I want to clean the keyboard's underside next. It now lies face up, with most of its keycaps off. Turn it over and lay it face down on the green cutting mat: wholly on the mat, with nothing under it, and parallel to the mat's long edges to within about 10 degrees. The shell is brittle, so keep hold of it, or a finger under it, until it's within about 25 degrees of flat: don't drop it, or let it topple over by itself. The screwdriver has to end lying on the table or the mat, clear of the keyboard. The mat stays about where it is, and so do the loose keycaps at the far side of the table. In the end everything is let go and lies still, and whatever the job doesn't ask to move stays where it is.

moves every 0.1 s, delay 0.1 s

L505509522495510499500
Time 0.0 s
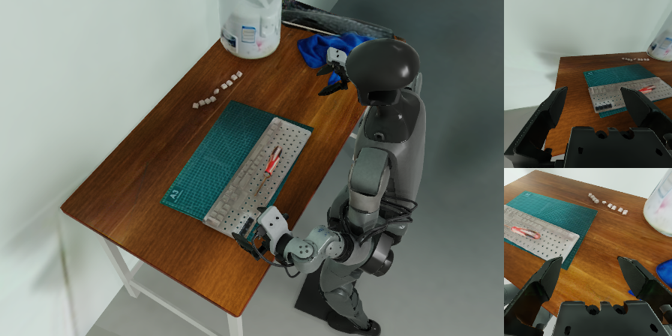C554 R548767519420560501504504600082e606753483 L494747390430528565568499574082e558758378

L511517545490519498500
L515523561486526498492
L516524563485527498492e501495491
L517525563485528497492e492492488
L518525565486529497500
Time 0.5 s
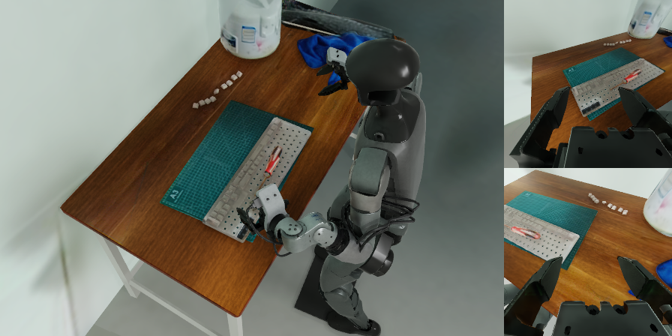C554 R548767519420560501504504600082e606753483 L499756412455545577588508546073e556757378

L519525566487528496494
L519526564486527497500
L518529561485526496494
L518530560484527496500
L518531558484527496494
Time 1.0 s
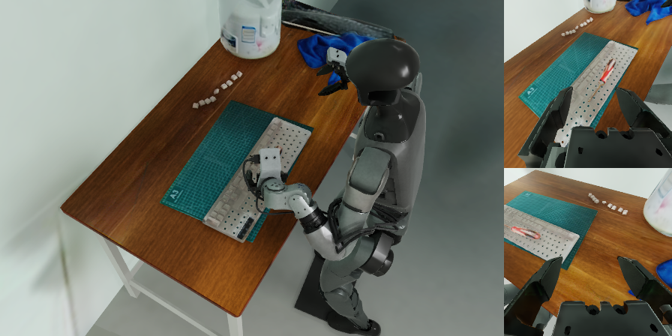C554 R548767519420560501504504600082e606753483 L506764439489559580599510507065e543754380

L518532557483526496500
L518532557483526496494
L518531556483526497500
L511523533488517498500
L504513511494507499500
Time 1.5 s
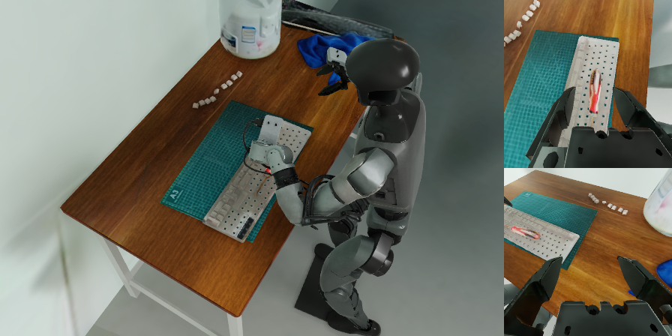C554 R548767519420560501504504600082e606753483 L514776467524576561593500464057e527749399

L498503500
L497497502
L498496502
L498496502
L498496502
